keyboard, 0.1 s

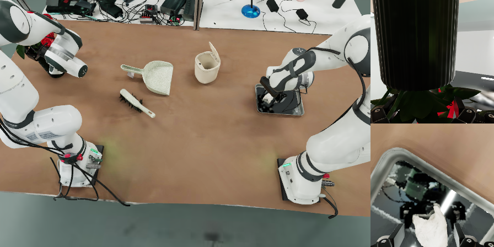R 504 1014 682, -3 100 -2, -49 1 87, 76. L -783 792 861, -87 -2 50, -50 1 -87, 78. Camera 1030, 1 89 45, 100 -1 0

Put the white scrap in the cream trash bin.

R> x4
